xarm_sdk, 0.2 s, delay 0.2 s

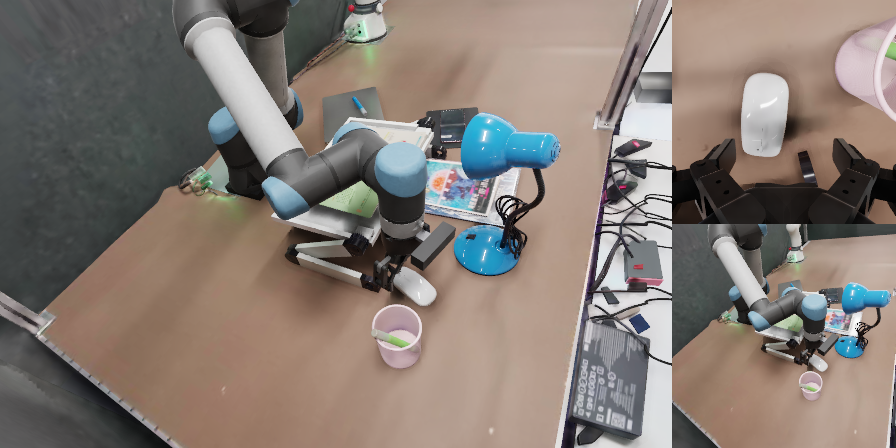R 594 -209 87, -6 -1 -100, -28 -96 2, 85. Camera 796 -599 729, -45 52 -72, 86 47 -20
arm.set_servo_cartesian([593.9, -209.1, 87.4, 178.7, 3.2, -16.2])
arm.set_gripper_position(849)

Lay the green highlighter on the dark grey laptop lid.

arm.set_servo_cartesian([581.4, -254.7, 161.3, 177.0, 7.3, -3.7])
arm.set_gripper_position(850)
